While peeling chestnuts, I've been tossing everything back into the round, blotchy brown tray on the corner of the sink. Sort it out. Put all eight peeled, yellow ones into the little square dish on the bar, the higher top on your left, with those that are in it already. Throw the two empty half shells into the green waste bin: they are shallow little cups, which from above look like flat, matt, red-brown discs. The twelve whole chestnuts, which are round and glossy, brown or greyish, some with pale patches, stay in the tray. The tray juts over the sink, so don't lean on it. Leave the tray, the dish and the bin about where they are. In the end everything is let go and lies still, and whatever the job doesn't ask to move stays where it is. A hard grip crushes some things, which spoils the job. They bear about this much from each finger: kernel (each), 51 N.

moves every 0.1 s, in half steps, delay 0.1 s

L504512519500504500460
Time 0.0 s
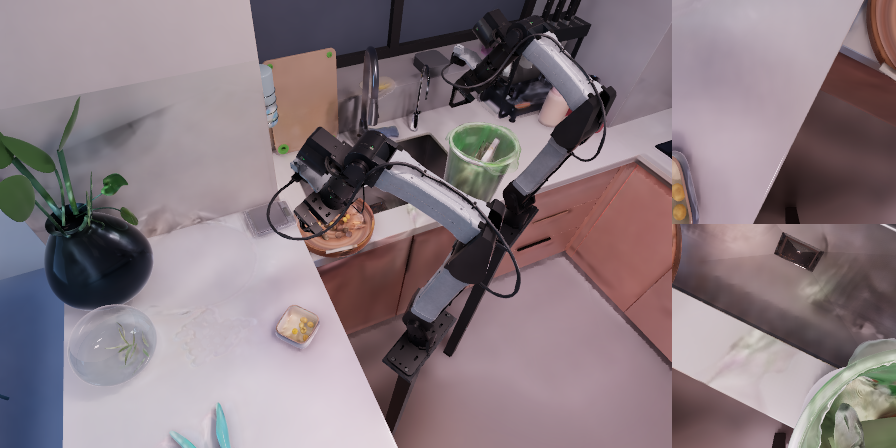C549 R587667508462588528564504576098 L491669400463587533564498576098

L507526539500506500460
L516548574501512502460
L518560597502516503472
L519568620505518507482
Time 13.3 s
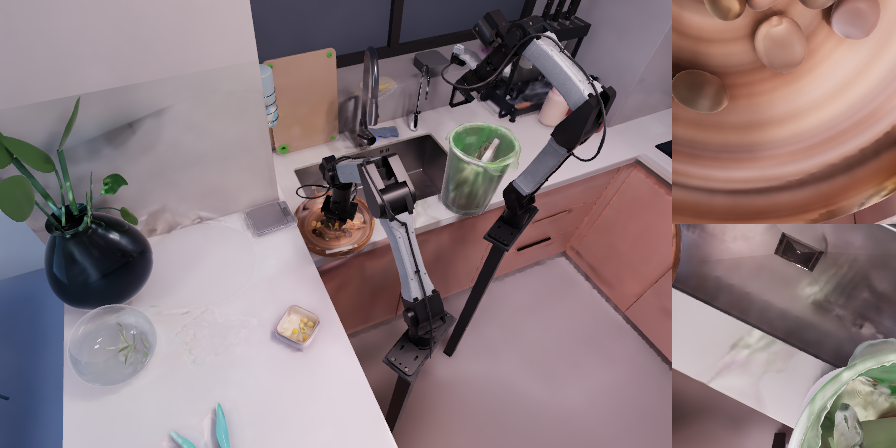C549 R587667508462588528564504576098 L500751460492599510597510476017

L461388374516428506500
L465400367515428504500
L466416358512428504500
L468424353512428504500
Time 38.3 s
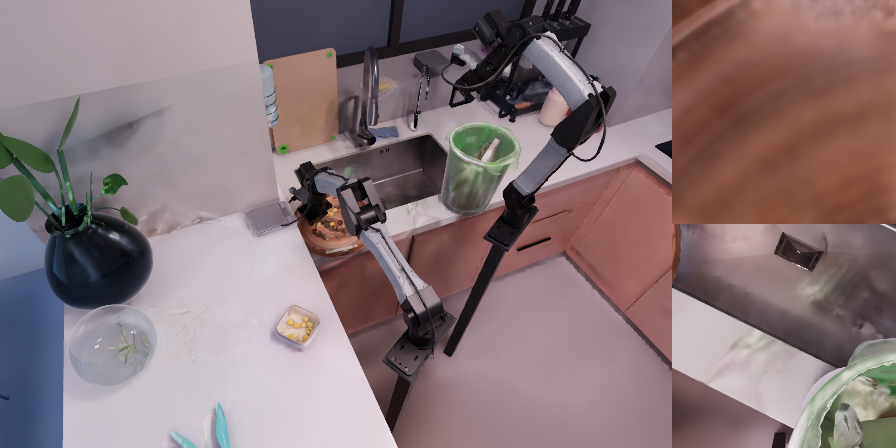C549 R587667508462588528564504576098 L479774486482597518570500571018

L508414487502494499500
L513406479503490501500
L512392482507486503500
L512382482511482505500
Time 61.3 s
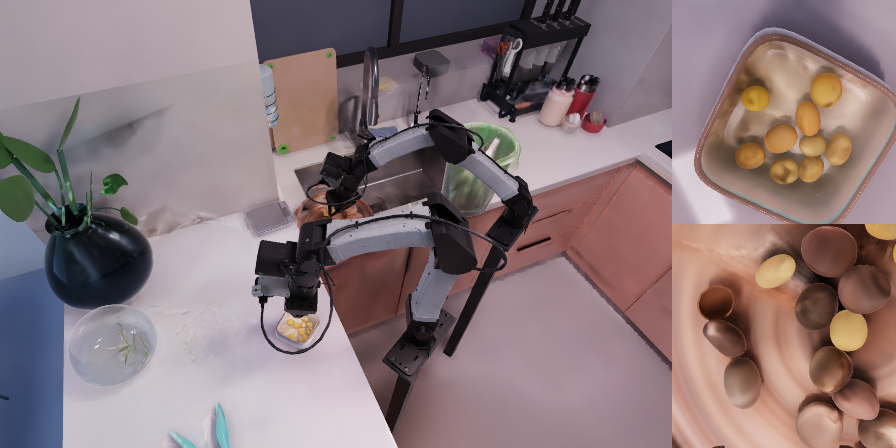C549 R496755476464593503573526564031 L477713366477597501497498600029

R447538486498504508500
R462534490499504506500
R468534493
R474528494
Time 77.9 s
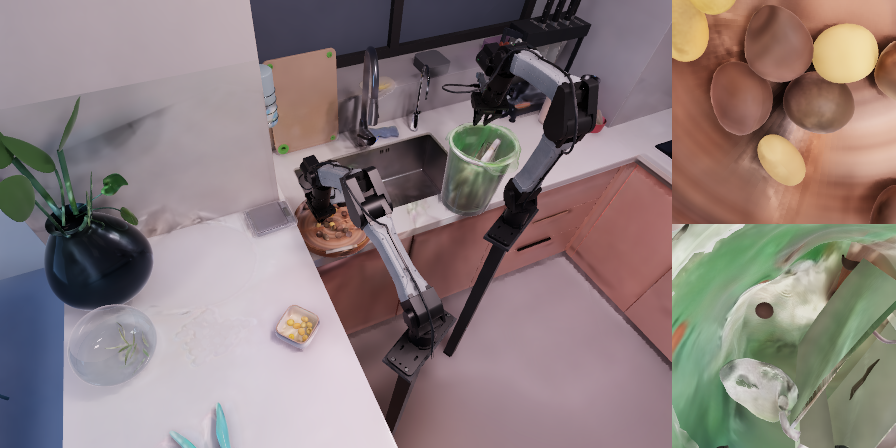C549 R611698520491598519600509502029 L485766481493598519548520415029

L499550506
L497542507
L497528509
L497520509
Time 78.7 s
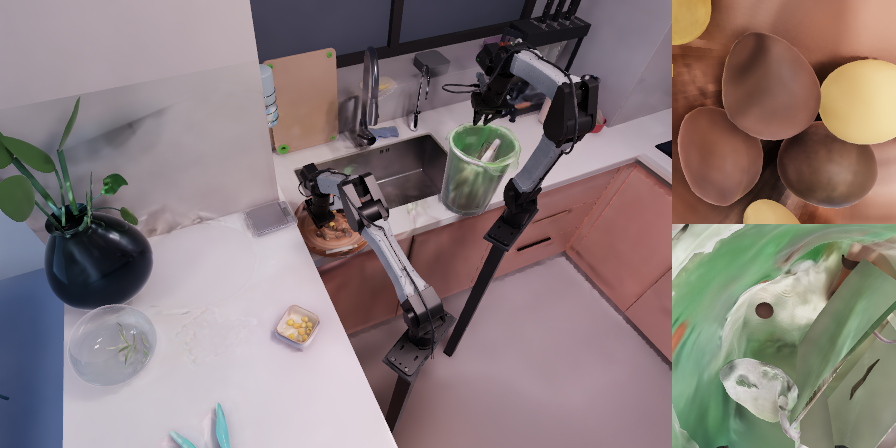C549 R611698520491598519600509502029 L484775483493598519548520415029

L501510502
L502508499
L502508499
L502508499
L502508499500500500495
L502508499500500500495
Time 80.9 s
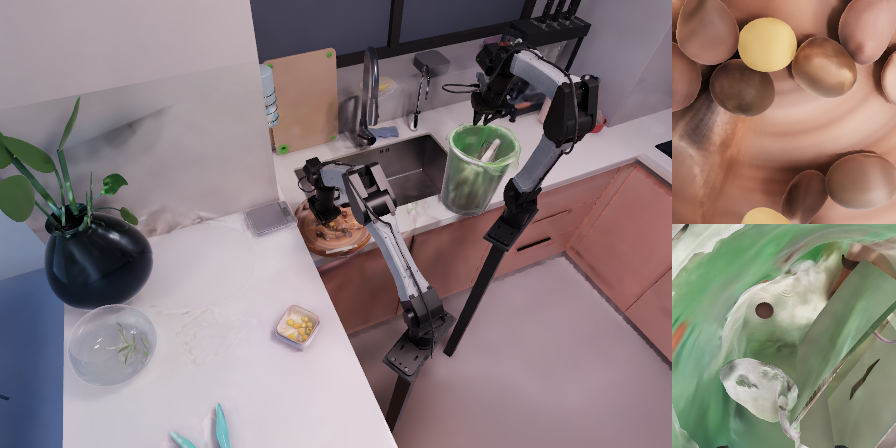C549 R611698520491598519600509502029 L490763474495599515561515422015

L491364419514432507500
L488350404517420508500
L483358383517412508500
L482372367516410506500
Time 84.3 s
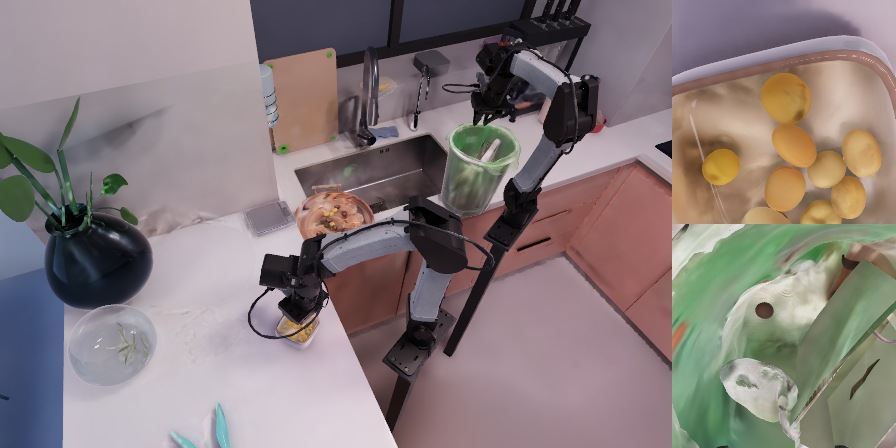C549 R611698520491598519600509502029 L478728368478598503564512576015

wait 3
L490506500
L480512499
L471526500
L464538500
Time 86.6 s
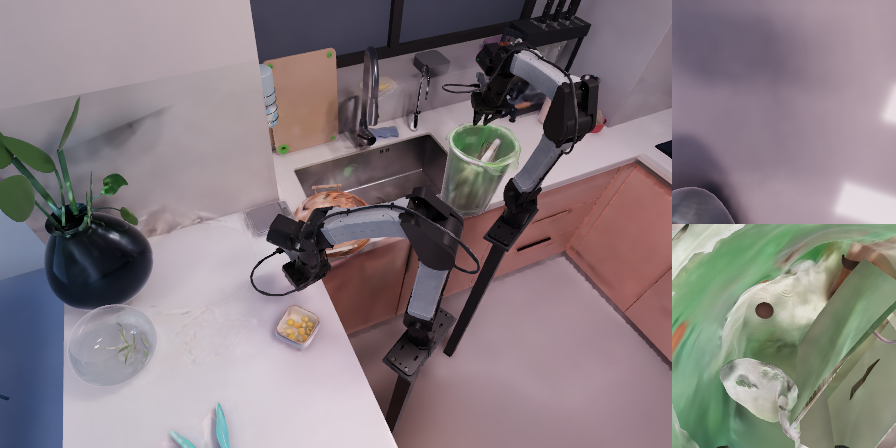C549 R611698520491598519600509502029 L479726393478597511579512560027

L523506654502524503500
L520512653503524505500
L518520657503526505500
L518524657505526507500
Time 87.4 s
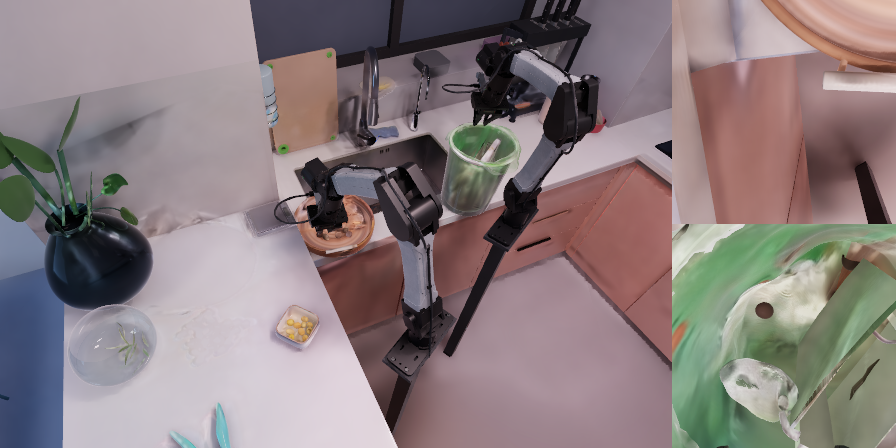C549 R611698520491598519600509502029 L491732442483596522596511526027

L519564656507530510500
L521570655508532509500
L522576650507534507500
L522578647506536508500
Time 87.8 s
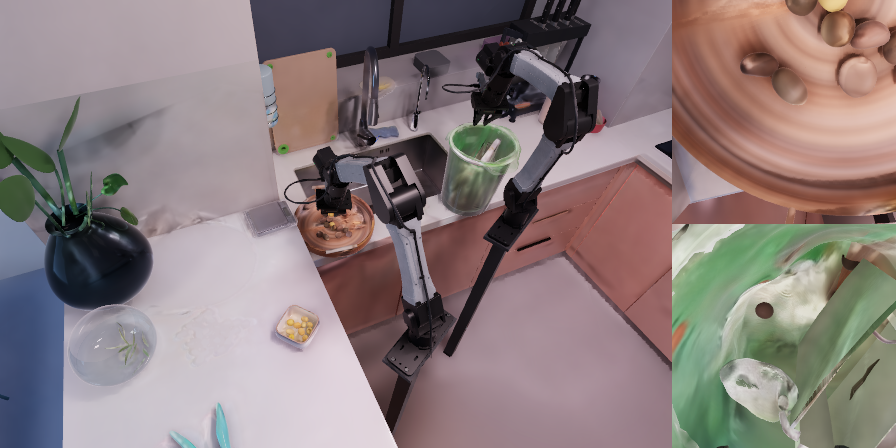C549 R611698520491598519600509502029 L496741465485595527599512510027

L522570635506534508500
L526566620506532505500
L524558595504524502500
L520556579501518502500
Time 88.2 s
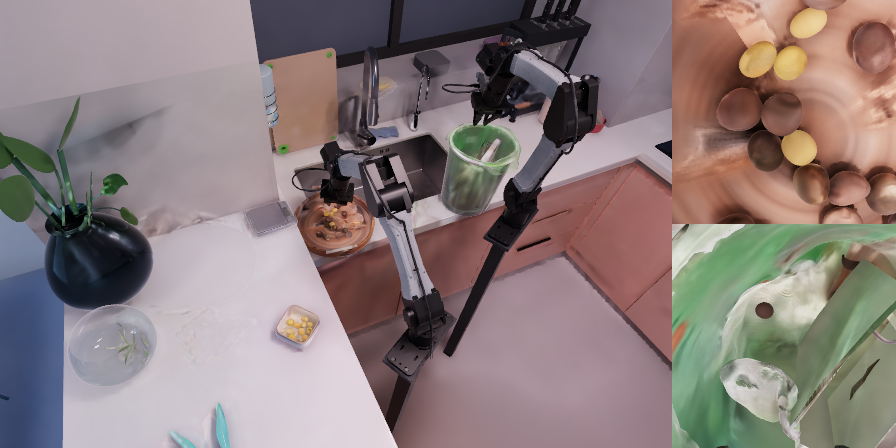C549 R611698520491598519600509502029 L498751486487594533599516494027

L515558555498512501500
L514562539497508499500
L516564523494504499500
L512560518494502499500
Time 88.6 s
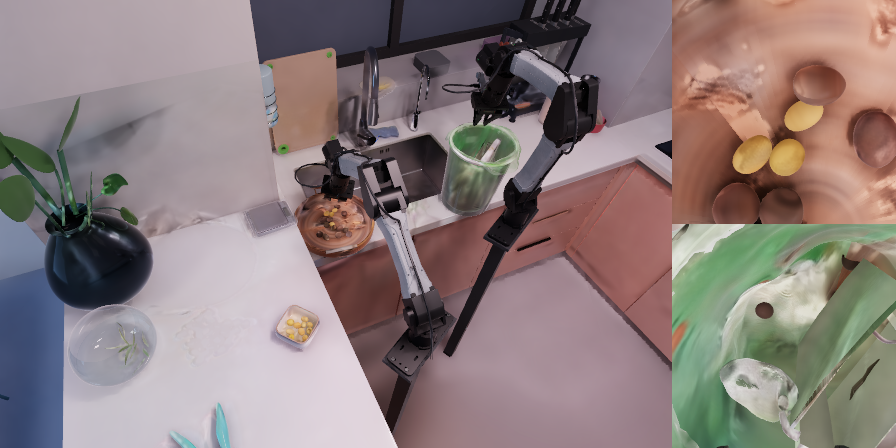C549 R611698520491598519600509502029 L499756495487593535598517489027

L510554515
L509548513
L510544510
L511542509
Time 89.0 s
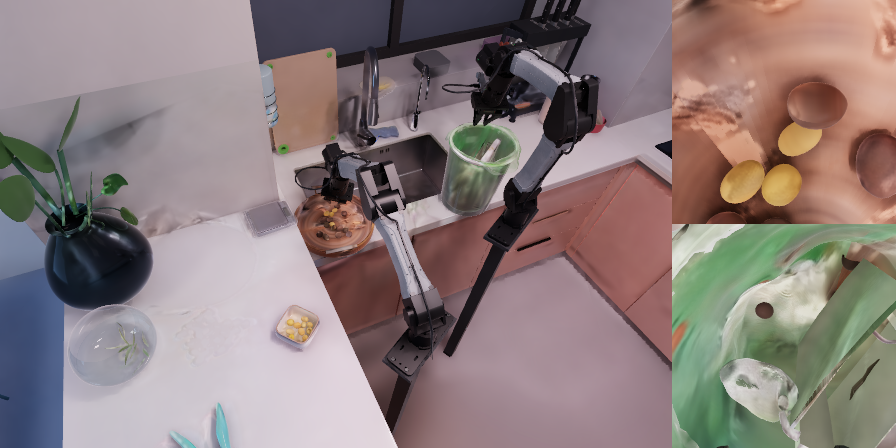C549 R611698520491598519600509502029 L499761497488593534598517489027

L510536508
L510532508
L510528508
L512528507
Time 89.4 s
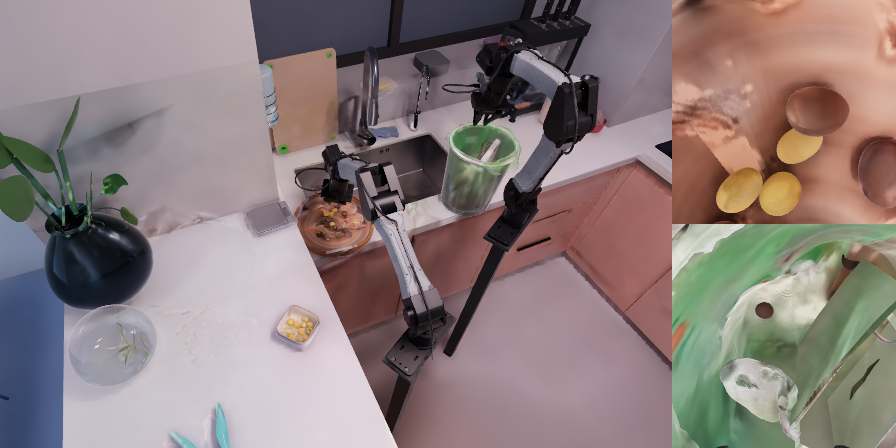C549 R611698520491598519600509502029 L499762497488593534598517489027

L512528507
L512528504
L511526502
L507516503
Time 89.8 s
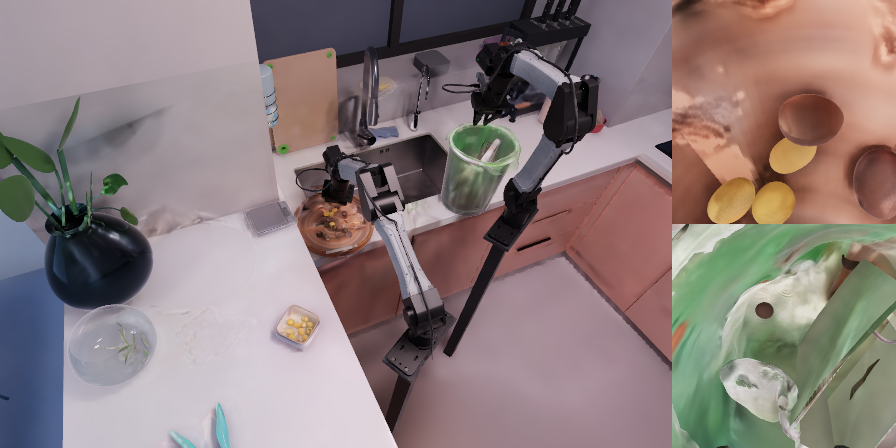C549 R611698520491598519600509502029 L500765497489593534598516488027

L499506503
L495496503
L494494502
L495494503
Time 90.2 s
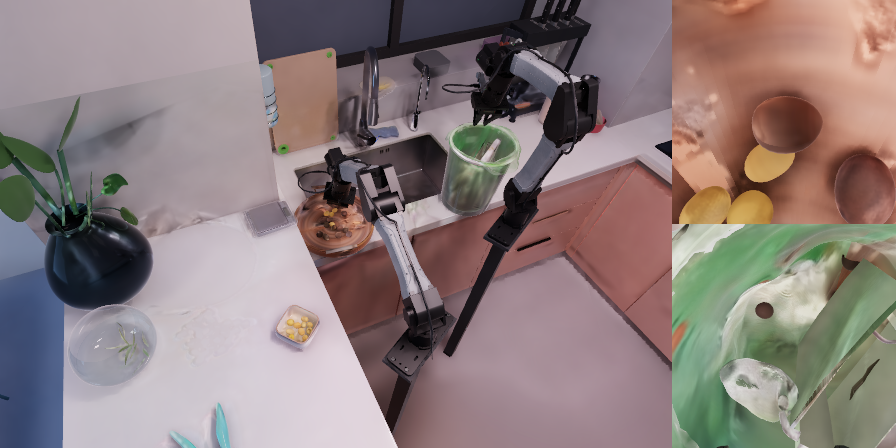C549 R611698520491598519600509502029 L501767497489594533598516487027

L497494502
L497494502
L497494502
L498496501
L498496501
L498496501
L497496499
L498496501
L500496500
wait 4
L496506501
L492514503
L491522504
L492530506
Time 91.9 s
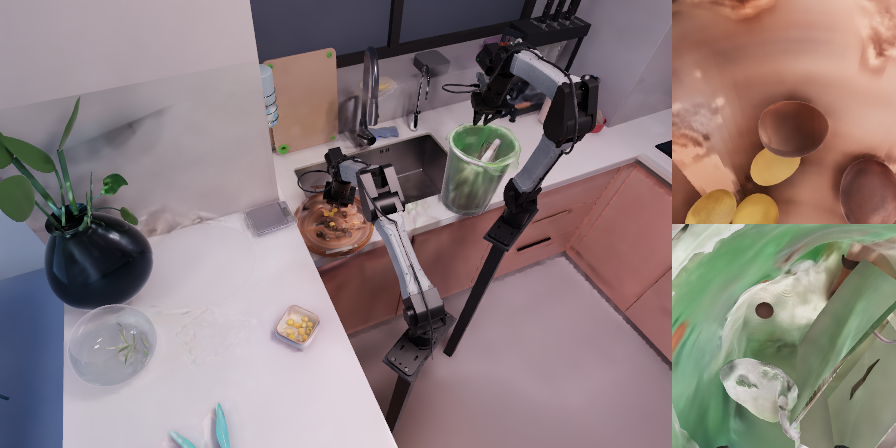C549 R611698520491598519600509502029 L500766498488593534598517488027

L492542503
L493552497
L495554496495502496500
L495548496
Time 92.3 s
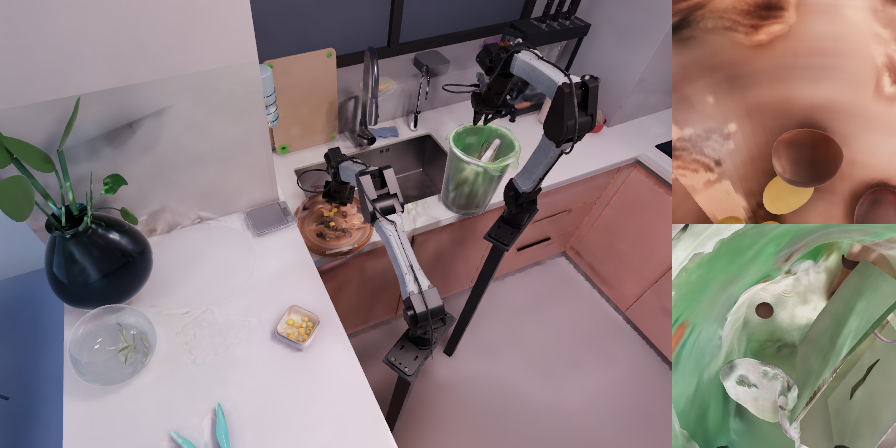C549 R611698520491598519600509502029 L500768500488593535598517488027

L495542496
L497540495
L499540496
L500540493496502498500
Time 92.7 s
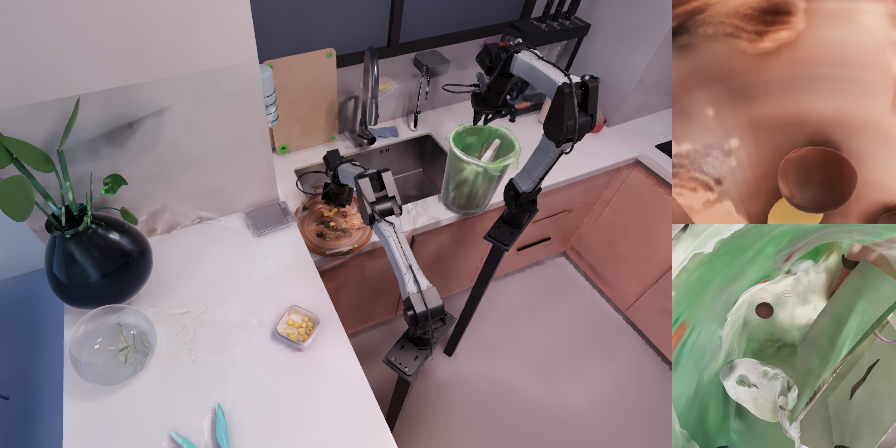C549 R611698520491598519600509502029 L499770501487593536598518489027

L501542494493502497500
L499540498493502497500
L499538496493502497500
L504538485492502496500
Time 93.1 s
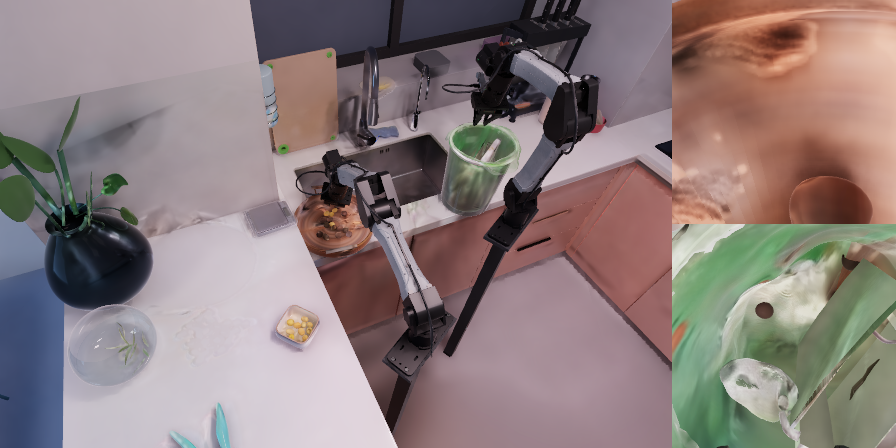C549 R611698520491598519600509502029 L498772504487592537598518489027

L507536478491502497500
L507536478491502497500
L507536478491502497500
L507536478491502497500
L505534479492502496500
L505534479492502496500
L506532481492502496500
L506532481491502497500
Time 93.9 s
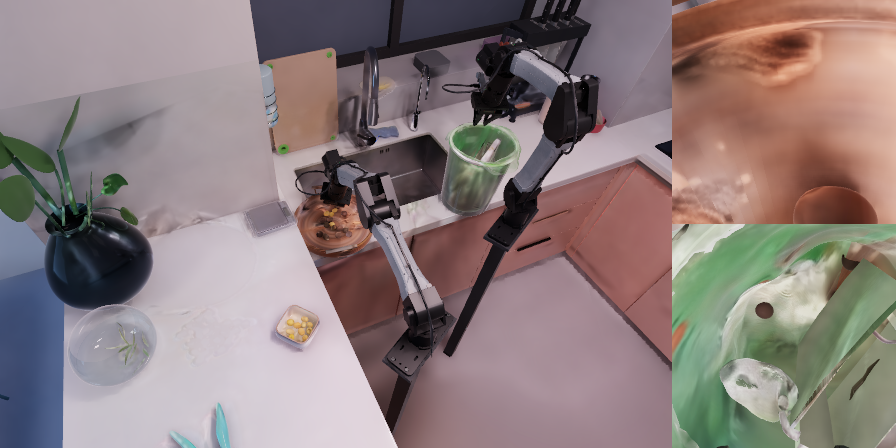C549 R611698520491598519600509502029 L498772504487592537598518489027

L506532481491502497500
L506530481491502497500
L505522487493502497500
L503510493497500499500
L500498500500500500500
L499488506503498501500
L497478509506498501500
L495466513508498502500
L492452510510490500506
L490436507511482498506
L487432499512470492500
L486426497514460488500
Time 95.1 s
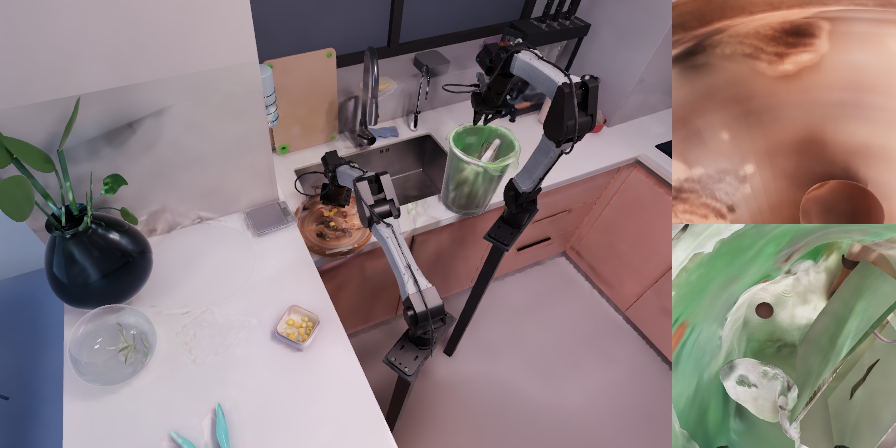C549 R611698520491598519600509502029 L497772503487592536598517492032

L483420500517456489500
L474408508523454491500
L470416506525450490500
L468426507527444489500
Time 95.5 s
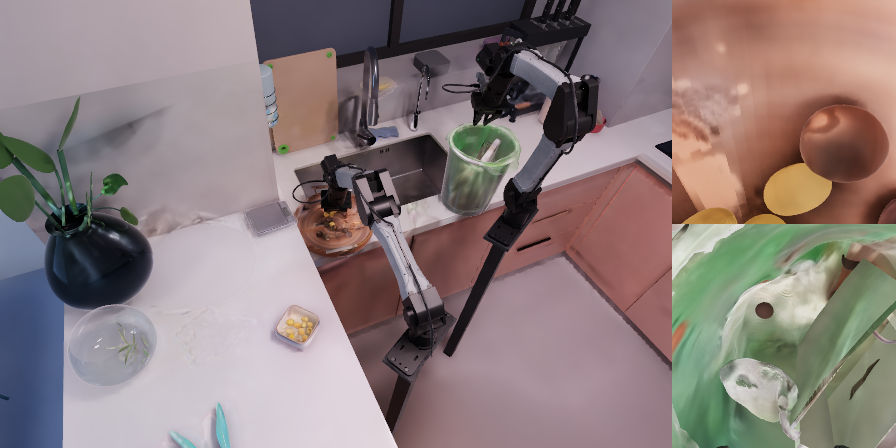C549 R611698520491598519600509502029 L498774496488594531599509510032

L467430513528444491500
L468432517529444490500
L471428525529452493500
L473426531528460495500
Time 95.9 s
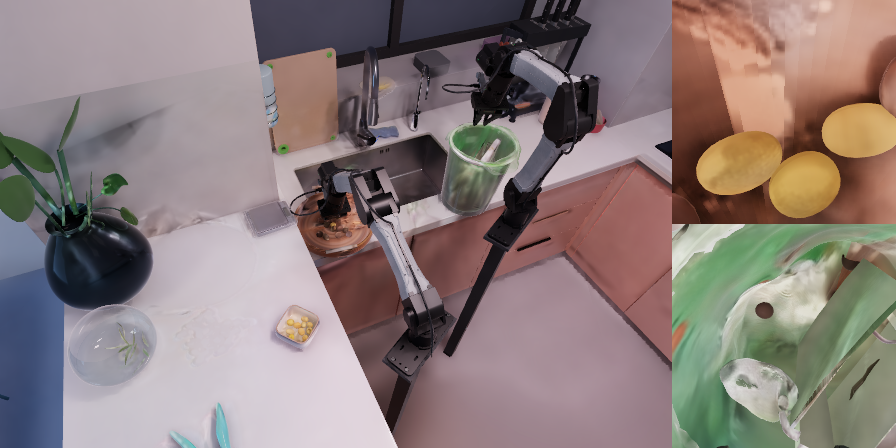C549 R611698520491598519600509502029 L496776491487595529594502535032

L475418539527474501500
L480416542525484505500
L480414542523490506500
L480416542522492507500
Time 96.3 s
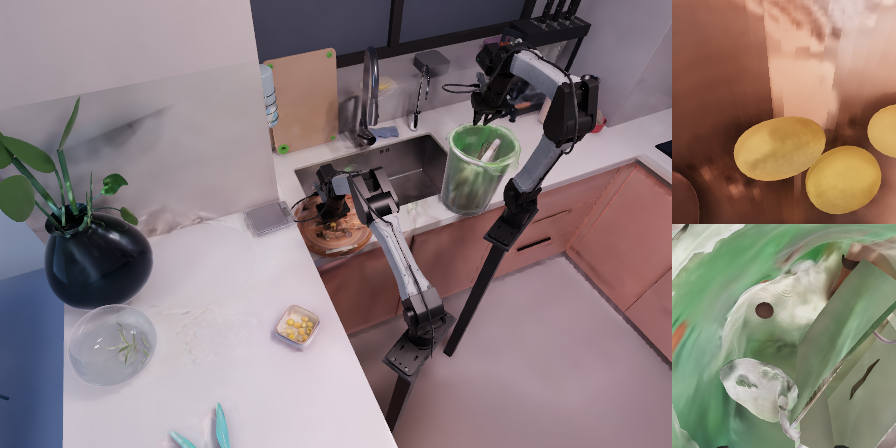C549 R611698520491598519600509502029 L495777490486594530589499546032

L482416541522494507500
L482416541520496508500
L483422538519496506500
L487442531513498505500
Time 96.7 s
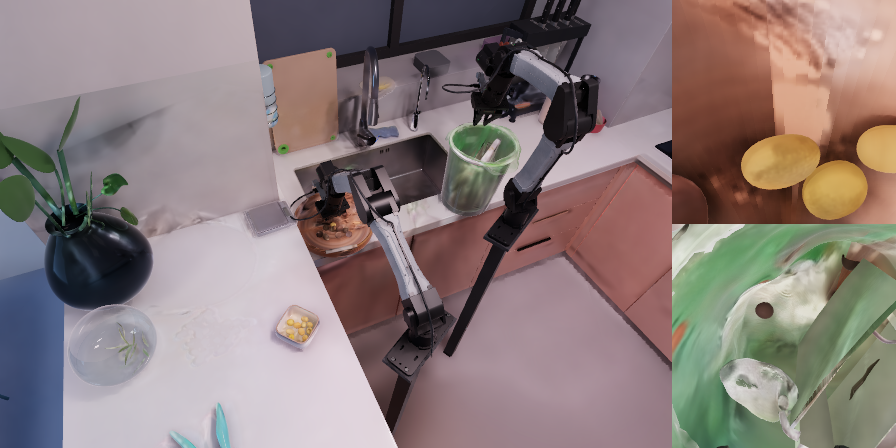C549 R611698520491598519600509502029 L494772492484593533588498548032

L492468517509500503500
L497492507
hold
hold
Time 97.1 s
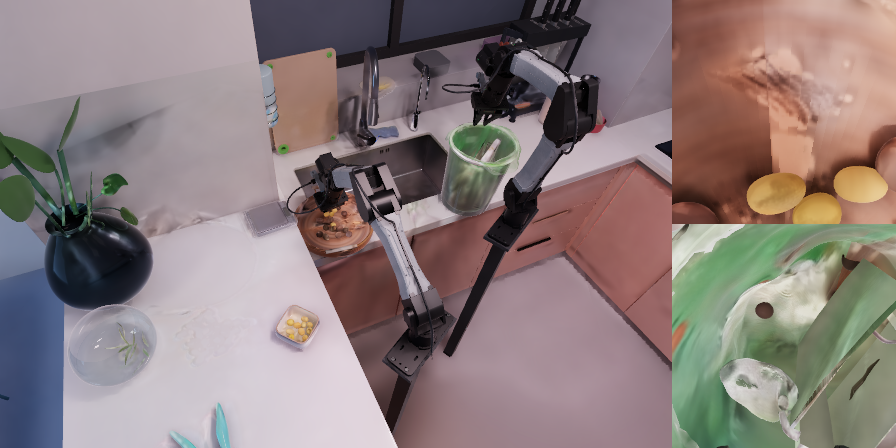C549 R611698520491598519600509502029 L492766495482591539587497549032

L502504499
L502504499
L502504499
L501504497
L501504497
hold
L501504497
L501504497
hold
L501504497
hold
L501504497
hold
L498512501496500498500
L495522503494498499500
L493528507493498497500
L493542505491498497500
L498558494487498495500
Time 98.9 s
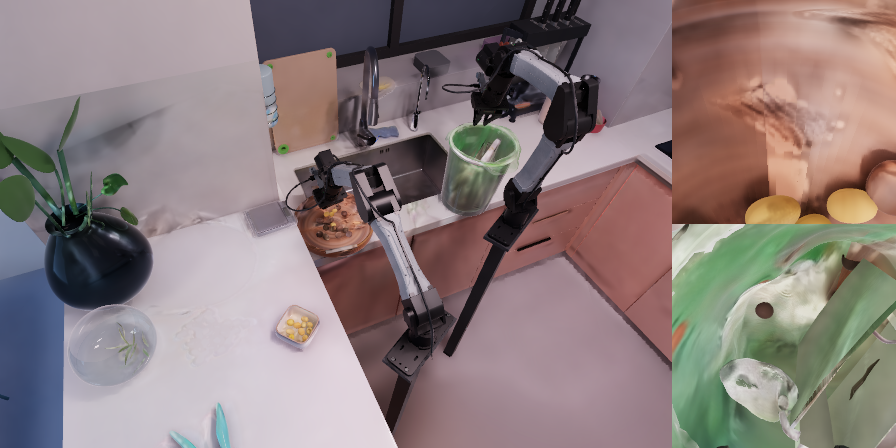C549 R611698520491598519600509502029 L491764498481589541587496548032

L503564486485498496500
L503560486487498495500
L502552492491498497500
L499546496493498497500
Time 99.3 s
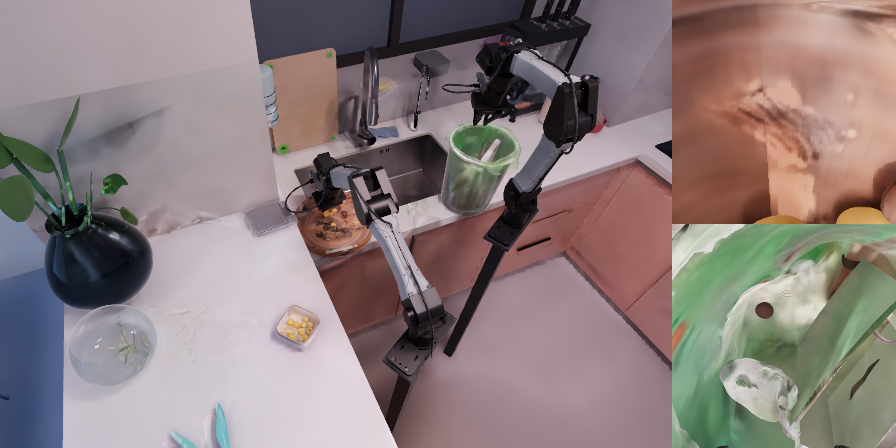C549 R611698520491598519600509502029 L491769499483591538587496549032

L499544496493498497500
L499544496493498497500
L499544496493498497500
L499544496493500497500
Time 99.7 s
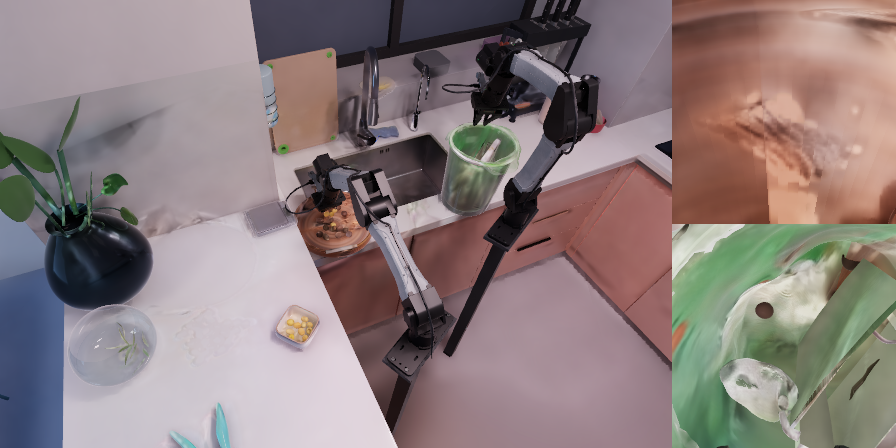C549 R611698520491598519600509502029 L490771500483591538587496549032

L499542498492500498500
L499540496492498498500
L503536491492498498500
L505536487491498497500
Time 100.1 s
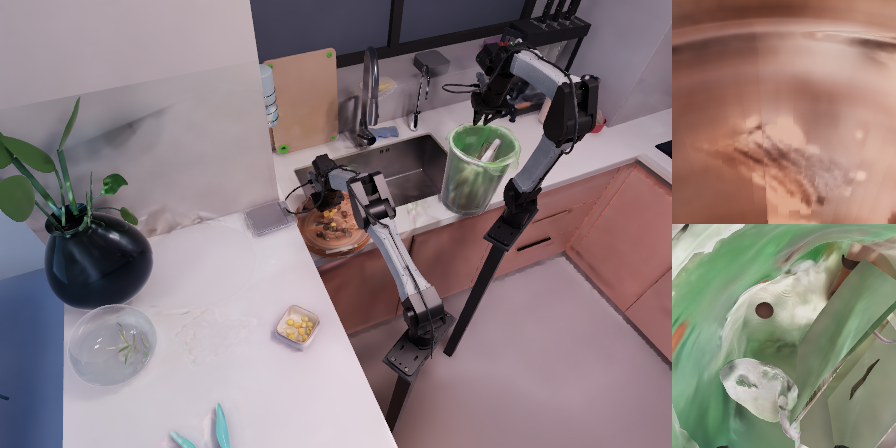C549 R611698520491598519600509502029 L489772501482591538587496549032

L505534487492500496500
L508534483492500496500
L510536479493500497500
L512534475493498497500
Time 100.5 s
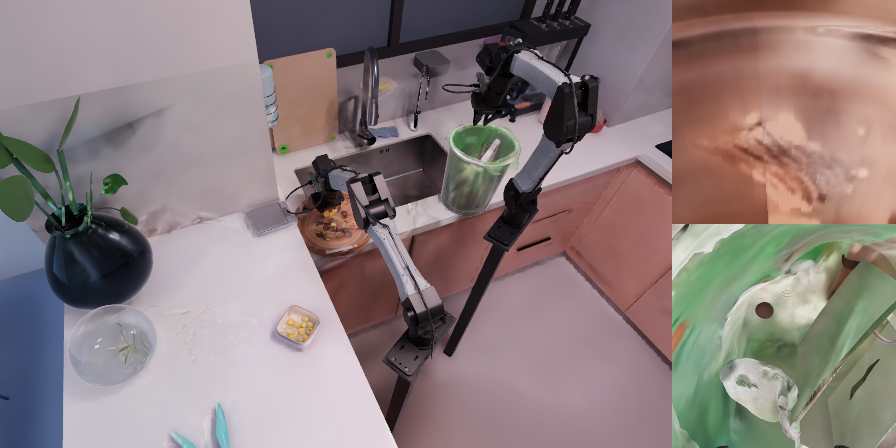C549 R611698520491598519600509502029 L490773501483591538587496549032

L514530474493498497500
L508510487
L506502491
L506502491
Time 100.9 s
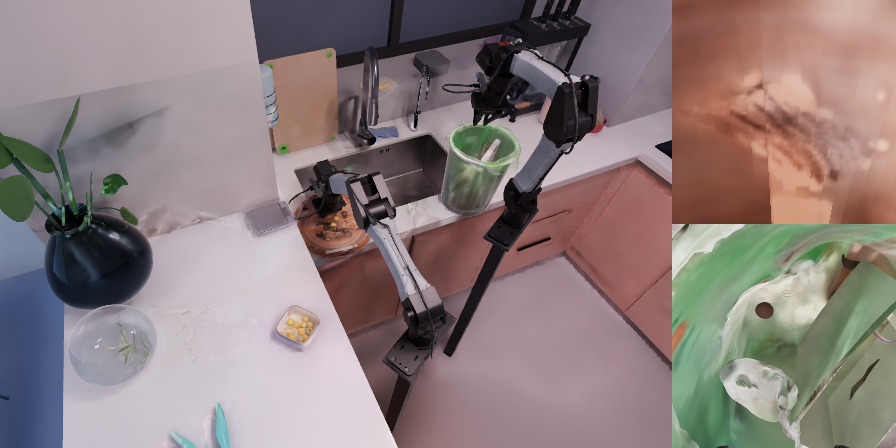C549 R611698520491598519600509502029 L491777498483592536587496549032

L506502491
L506502491
L506502491
L506502491
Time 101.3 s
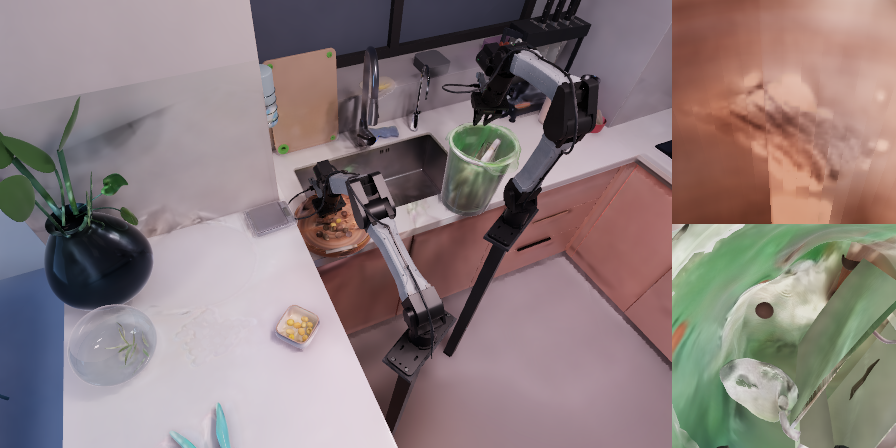C549 R611698520491598519600509502029 L491777498483592537587496549032

L506502491
L506502491
L505502494
L504500495
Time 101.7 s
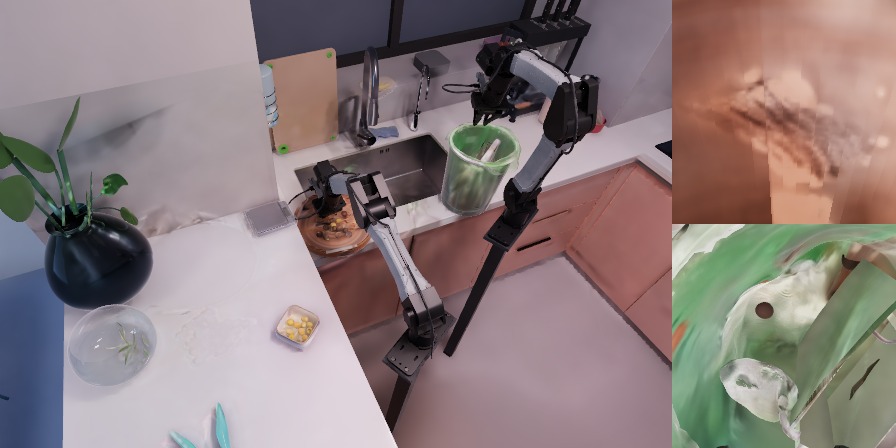C549 R611698520491598519600509502029 L491777498483592537587496549032

L502500496
L501500494
hold
hold
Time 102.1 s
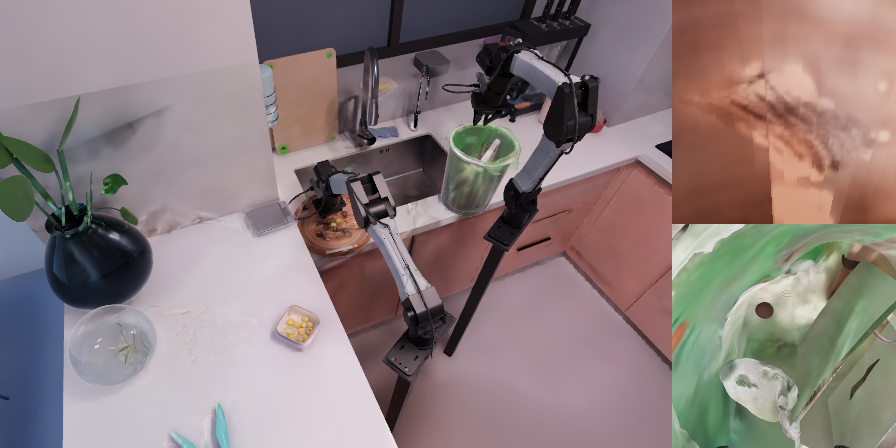C549 R611698520491598519600509502029 L491777498484592536587496549032

hold
hold
hold
L498500501500502500495
L498500501501500502495
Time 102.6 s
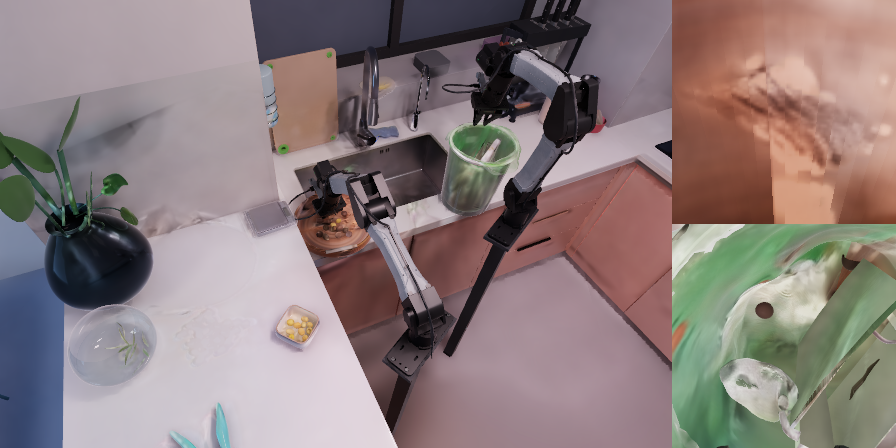C549 R611698520491598519600509502029 L491777497484592535587496549032

L499500503500502500492
L502500503500502500492
L501500504502502499492
L502500506502502499492
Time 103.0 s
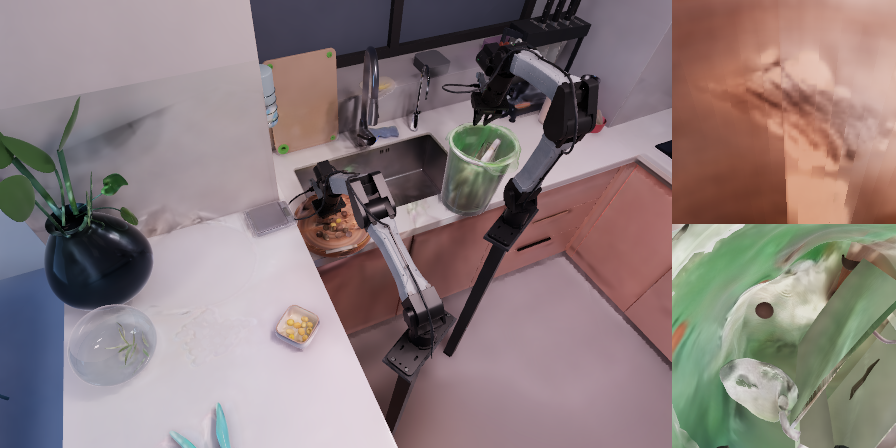C549 R611698520491598519600509502029 L491777496482592534587498550022

L498486508502502499492
L499472513502502499495
L495454518503502501495
L489436527507500503506
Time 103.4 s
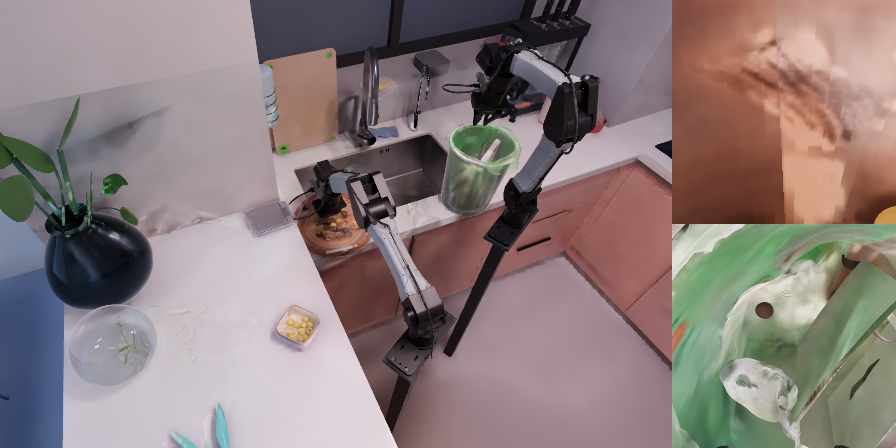C549 R611698520491598519600509502029 L491776495485594532587497550021

L486416522507496503500
L483398514507492503500
L485400496507488503500
L483400485509484503500
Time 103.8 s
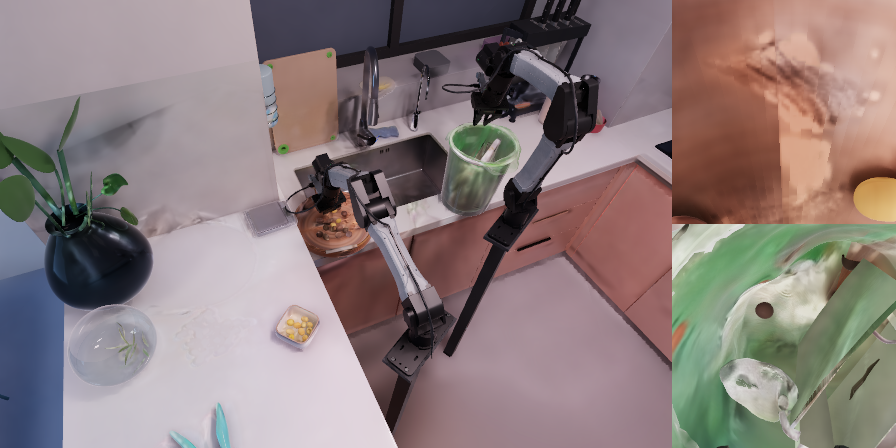C549 R611698520491598519600509502029 L492770495486595529586497551021

L481412469511482505500
L480430456508480504500
L477436441508474504500
L473432431509472506500
